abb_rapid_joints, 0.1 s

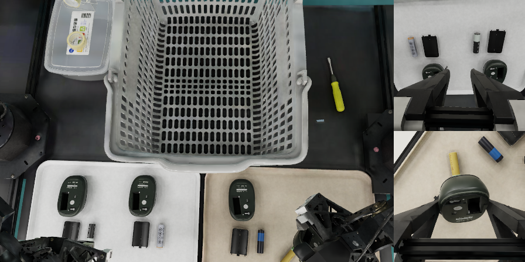R joints 39 -13 45 0 37 -2, -198 -221 92, -21 27 -94, 75 66 2, 57. L joints -43 0 15 0 75 50, -239 207 170, -1 -1 -100, 4 100 -1, 25. Camera -163 -14 797, 24 4 -97, 5 -100 -3
T_ROB_R: MoveAbsJ [38.8,-12.6,45.3,-0.3,37.4,-1.8], vmax, fine, tool0;
T_ROB_R: g_MoveTo 56.9;
T_ROB_L: MoveAbsJ [-43.2,0.4,14.7,0.0,74.5,49.6], vmax, fine, tool0;
T_ROB_L: g_MoveTo 25.2;

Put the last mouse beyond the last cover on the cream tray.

T_ROB_R: MoveAbsJ [36.8,-10.1,39.7,-1.5,54.8,-9.7], vmax, fine, tool0;
T_ROB_R: g_MoveTo 16.4;
T_ROB_L: g_MoveTo 26.2;
